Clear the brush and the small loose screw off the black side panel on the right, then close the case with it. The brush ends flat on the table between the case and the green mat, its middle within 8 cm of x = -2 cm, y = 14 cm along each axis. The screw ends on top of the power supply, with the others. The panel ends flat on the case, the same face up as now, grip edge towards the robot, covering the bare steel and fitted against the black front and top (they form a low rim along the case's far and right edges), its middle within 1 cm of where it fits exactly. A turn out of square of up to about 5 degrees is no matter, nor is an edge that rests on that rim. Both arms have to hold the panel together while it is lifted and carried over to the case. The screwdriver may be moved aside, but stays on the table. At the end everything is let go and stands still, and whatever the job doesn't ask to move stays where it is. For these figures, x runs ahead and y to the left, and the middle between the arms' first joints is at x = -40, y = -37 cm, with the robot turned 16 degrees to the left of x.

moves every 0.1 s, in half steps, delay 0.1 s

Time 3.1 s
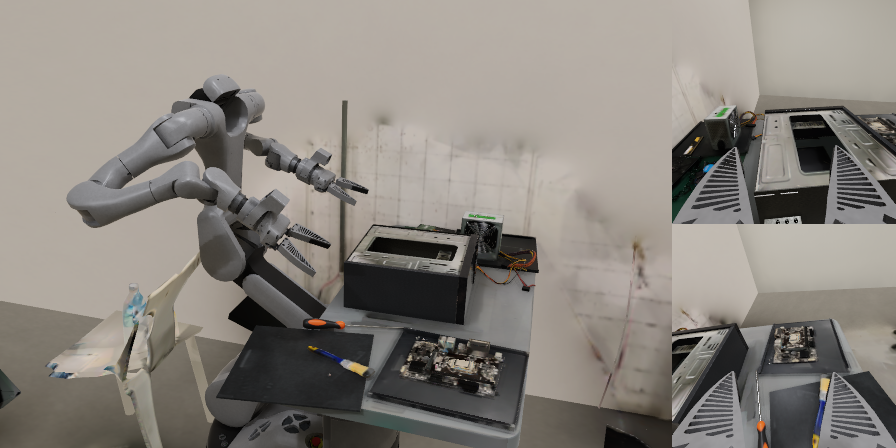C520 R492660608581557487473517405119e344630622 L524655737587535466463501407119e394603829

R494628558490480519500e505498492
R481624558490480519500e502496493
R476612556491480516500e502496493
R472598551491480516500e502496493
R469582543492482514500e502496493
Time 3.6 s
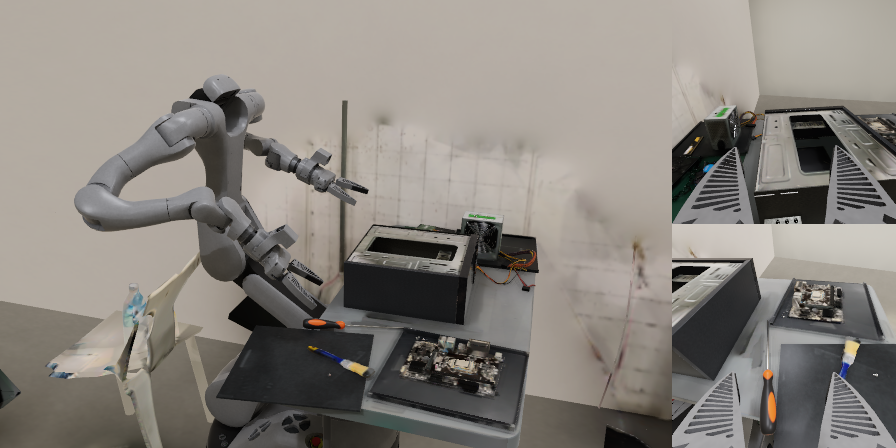C520 R488693624572569496489505401119e345630621 L524655737587535466463501407119e394603829

R472566534493486511500e500496496
R476550526495490508500e499496496
R488528515495494504500e499498498
R498508505e501500497
hold
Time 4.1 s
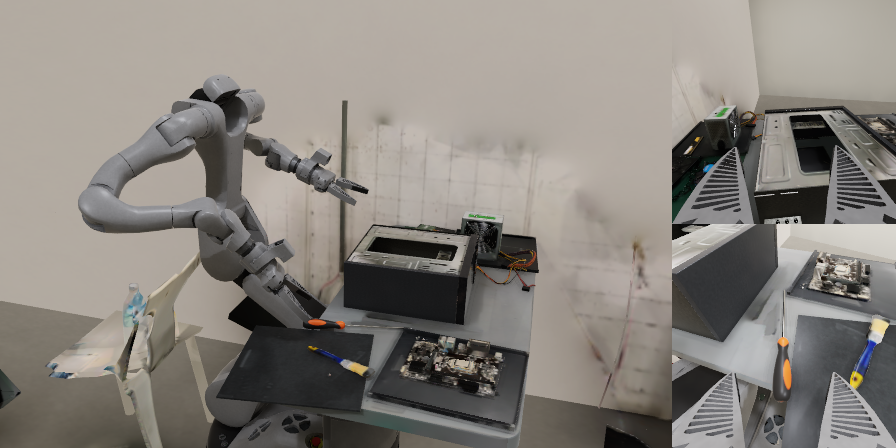C520 R481706631566575499499500400119e345630620 L524655737587535466463501407119e394603829

R503498497
R503498497
R503498497
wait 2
R509506501500500500495
R516514503500500500495
R520518503500500500491
R523516500500500500491
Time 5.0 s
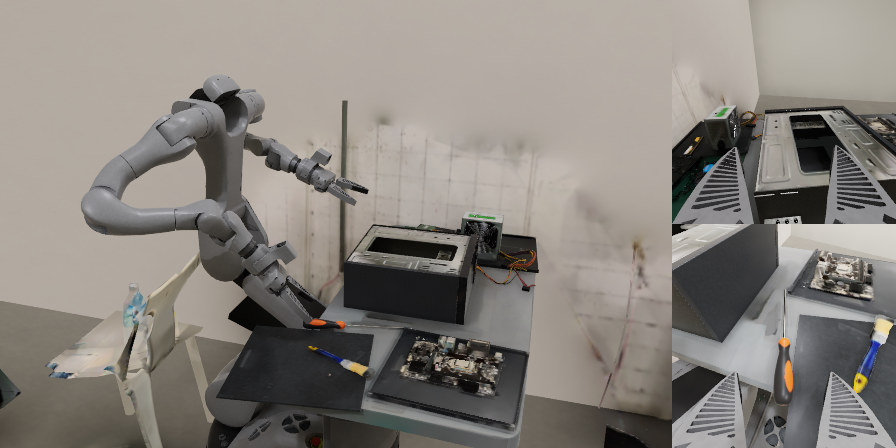C520 R483709632566575499499500400112e347631620 L524655737587535466463501407119e394603829

R525514499499500498491
R521516499499500498491
R515508499500500500491
R513508501500500500491
R512516504502500499491
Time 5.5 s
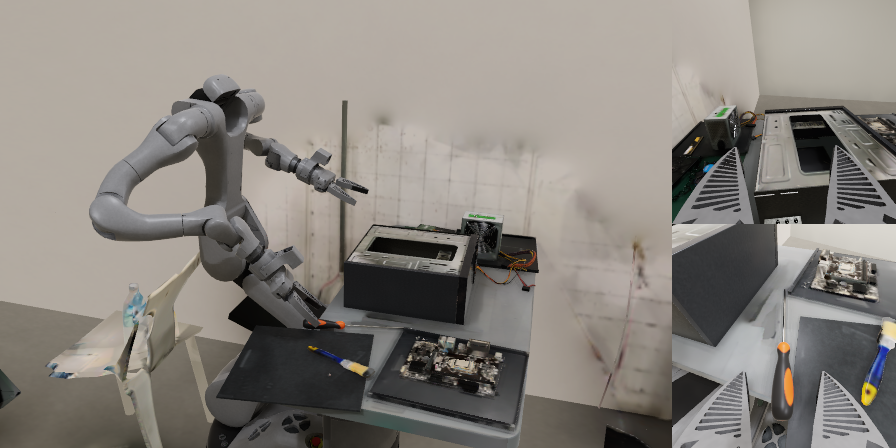C520 R488712632567574499499500400092e351635619 L524655737587535466463501407119e394603829

R510514498500500500491
R511510500500500500491
R511510502500500500491
R511512500500500500491
R506508500500500500491
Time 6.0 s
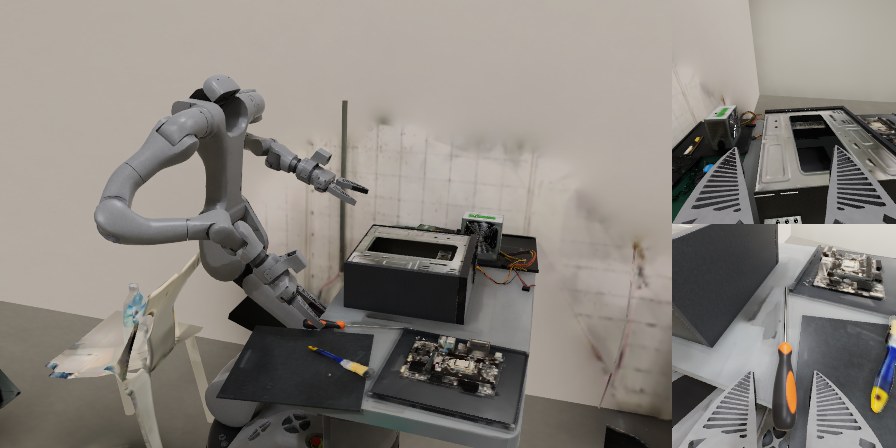C520 R491715632567574499499500400073e354637620 L524655737587535466463501407119e394603829

R507506502502500499491
R508508504503500501491
R507506502501500502491
R503506503500500500494
R501508504
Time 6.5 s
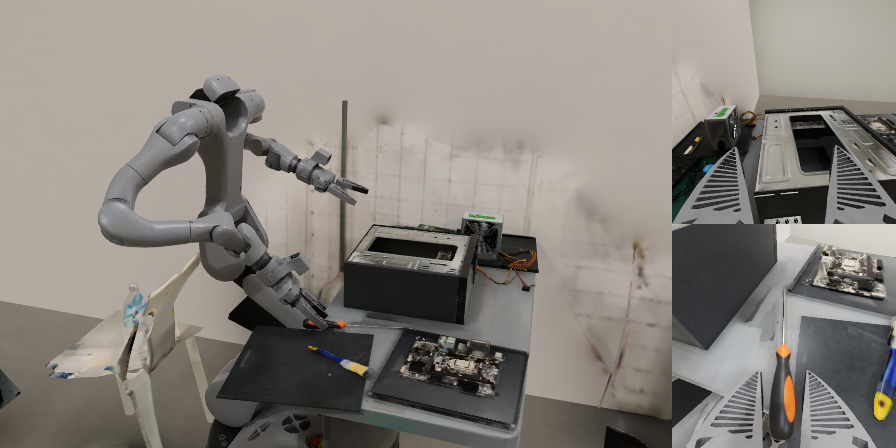C520 R493717631567574499499499400055e356638620 L524655737587535466463501407119e394603829

R503508503
R504506505
R503502503502500499495
R501500504502500499495
R499500503501500502491
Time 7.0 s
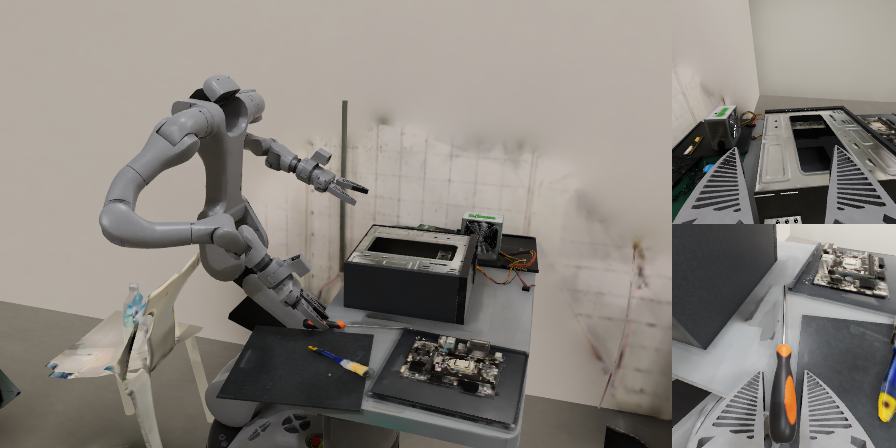C520 R493718632567574499498500400049e356639620 L524655737587535466463501407119e394603829

R499500503501500502491
R500500504500498500491
R499500503500498500491
R498500501500500500491
R498502501500500500491
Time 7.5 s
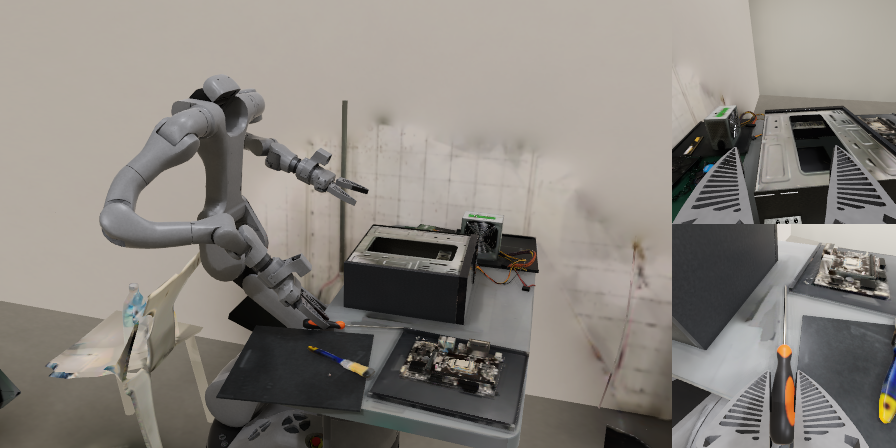C520 R493718632567574499499500400030e356639620 L524655737587535466463501407119e394603829

R499502503500500500491
R499502503500500500495
R498502501500500500495
R498494501500500500495
R499486503501500502506
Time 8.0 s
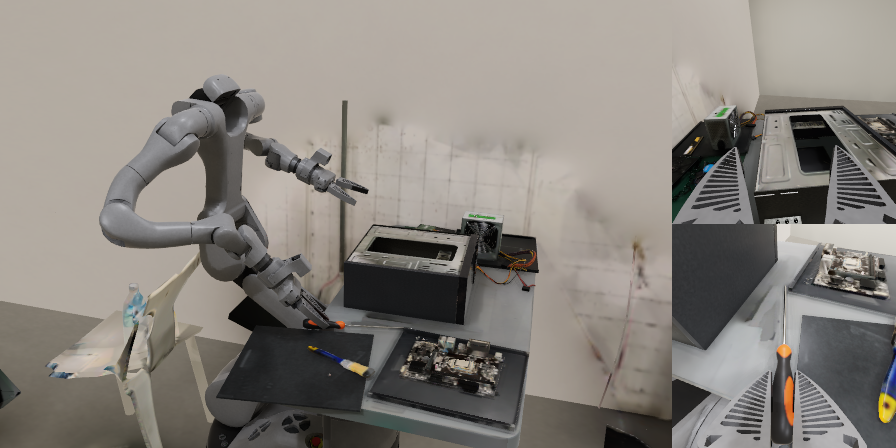C520 R493718632567574499499500400028e356639620 L524655737587535466463501407119e394603829

R500482500
R503480497
R505486496
R501496497
hold
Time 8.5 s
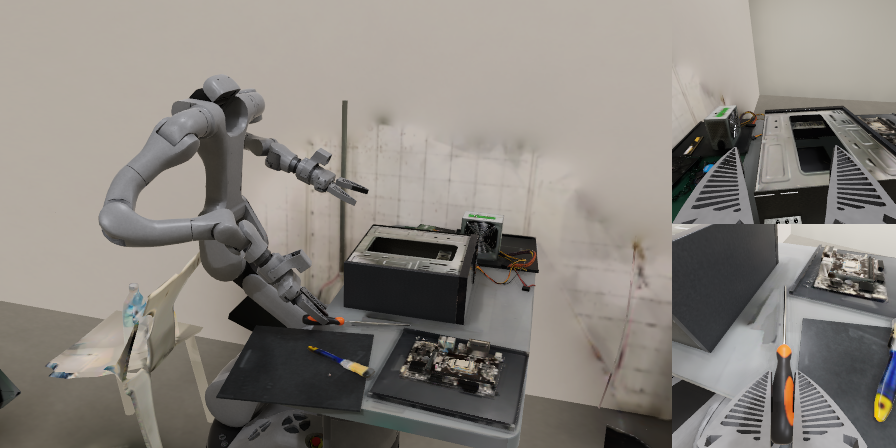C520 R493715632566575499499500400028e357639620 L524655737587535466463501407119e394603829

hold
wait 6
R507498506500502500500 L500500500500500500460
R511500513500504500500 L500500500500500500460
R516500520502506499500 L500500500500500500460
R518498519501506497500 L500500500500500500466
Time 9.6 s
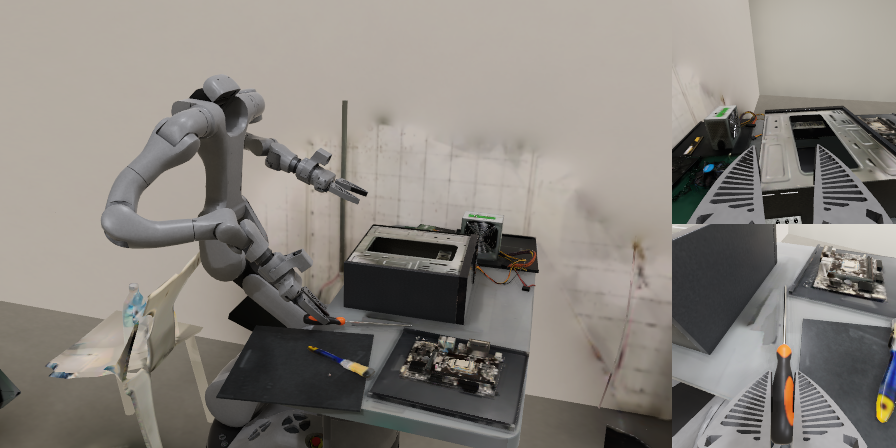C520 R494715633566575497497500400028e358641621 L524655737587535466463501407071e394603829

R518496519499504498500 L500500500500500500476
R517498517500504500500 L500500500500500500495
R515502512500504500500
R512510510
R506512504 Le489506493
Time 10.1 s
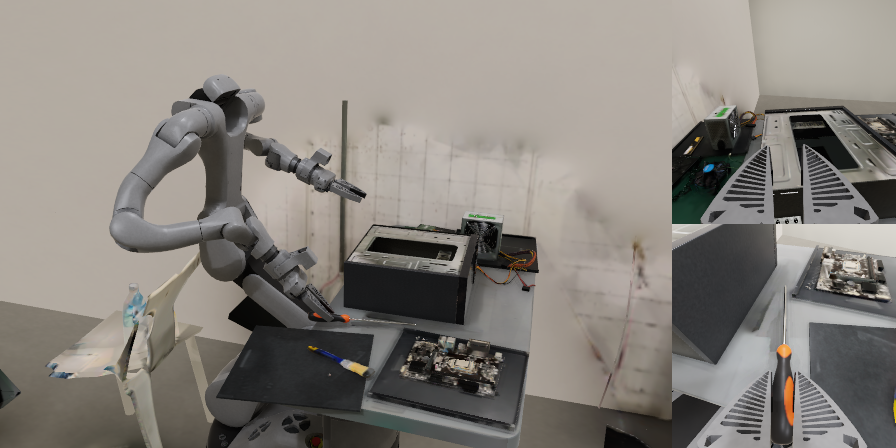C520 R497715637566575495493500400028e361645625 L524655737587535466463501407040e394603829

R504510499 Le488506492
R504506499
R504504500
R504504500
R503502501
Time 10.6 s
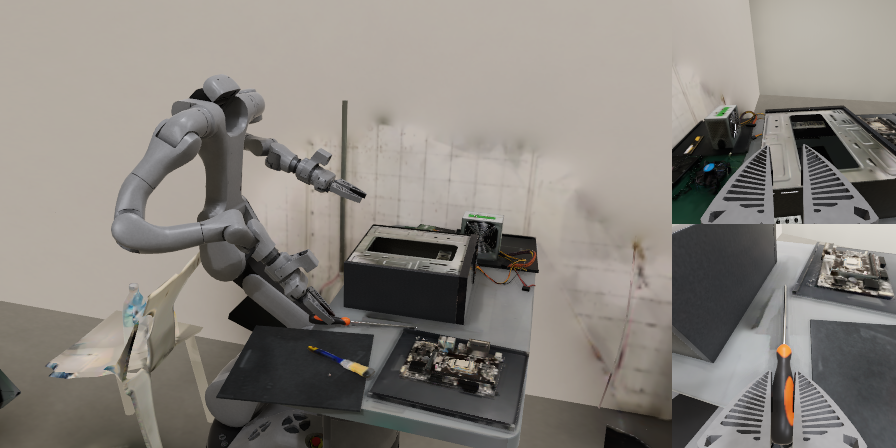C520 R497717637566575495493500400028e362646626 L524655737587535466464501407040e393604828

R503502501501502497525
R503500501499502498525
R498504505500500500514
R499504503
R499502503
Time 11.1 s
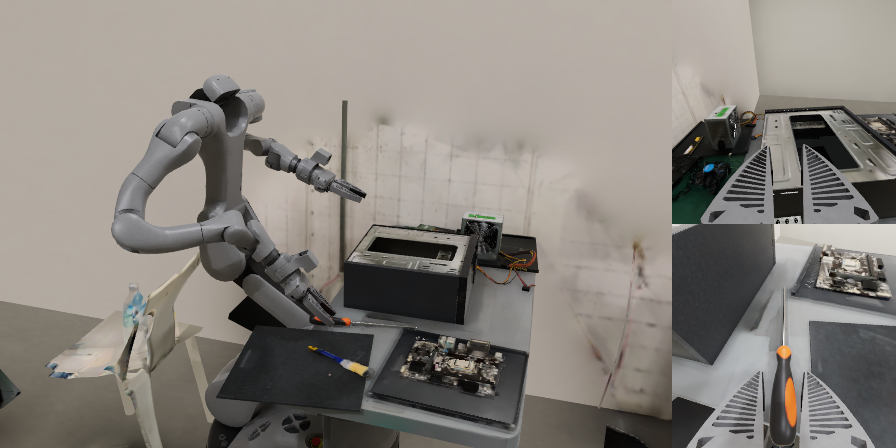C520 R498717637567574494492500400051e361646626 L524655737587535466464501407040e393604828

hold
hold
R494492502
R488482502
R485478501
R484482502
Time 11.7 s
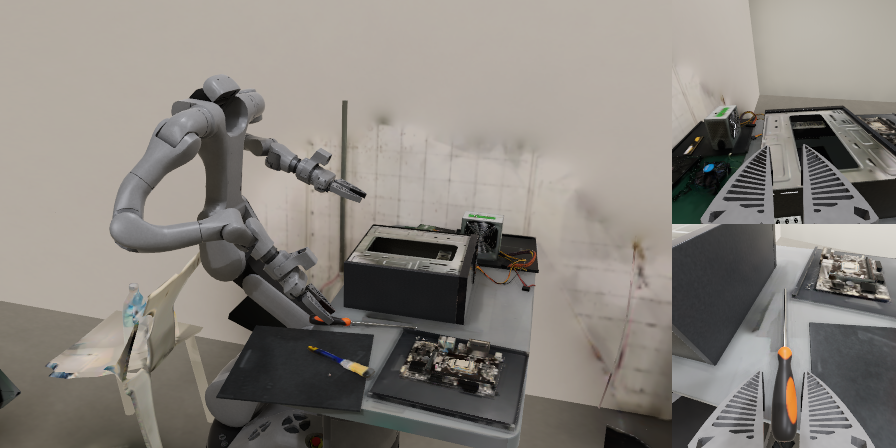C520 R497715637567574494492500400051e360645626 L524655737587535466463501407040e392604828

R487488500
R488490502
R490486502 Le491506493
R490486502 Le491506493
R489488500
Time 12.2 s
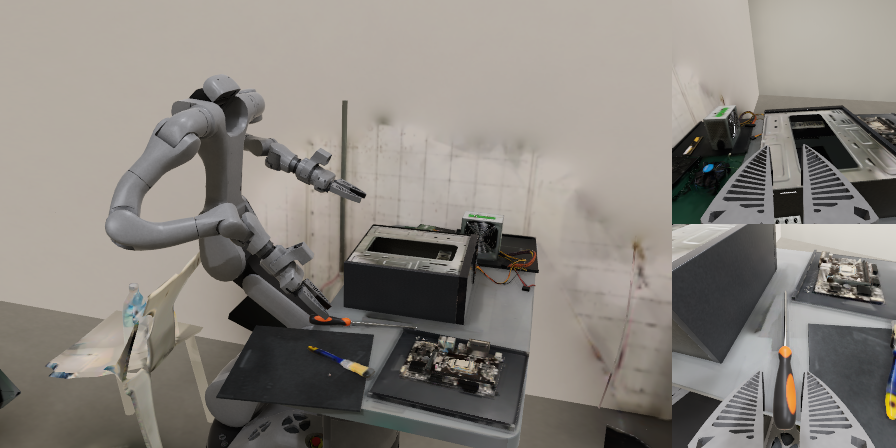C520 R494711638567574494492500400051e358644626 L524655737587535466463501407040e392604827

R490488502
R492488501
R494490500
R494492500
R494492500
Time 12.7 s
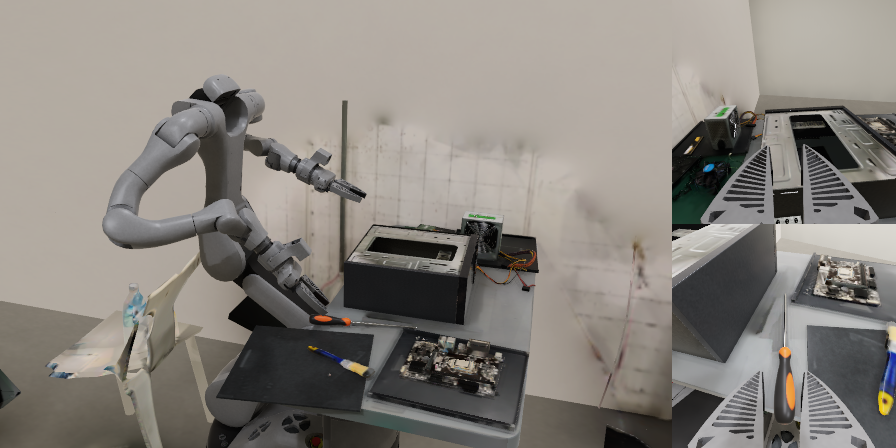C520 R493708638567574494492500400051e357643626 L524655737587535466464501407040e391605827

R494492500
R494492500
R494492500
R494494500
R496496500
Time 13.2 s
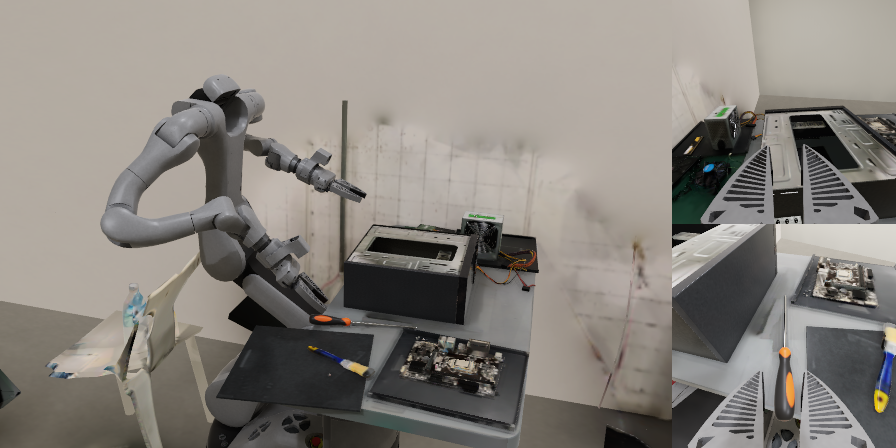C520 R492706638567574494492500400051e356643626 L524655737587535466464501407040e391605827

R496496500 Le491504493
R496494500 Le491506493
R496496501
R496496501
R496496500
